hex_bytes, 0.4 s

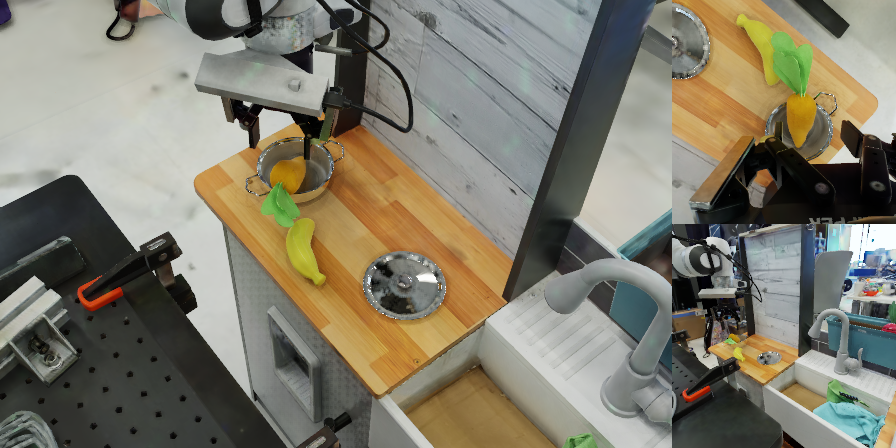R -66 759 712, -3 100 -6, -97 -1 26, 62. Camera 853, 0 79 62, 100 0 0

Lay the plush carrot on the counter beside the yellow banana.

800800804804808806462
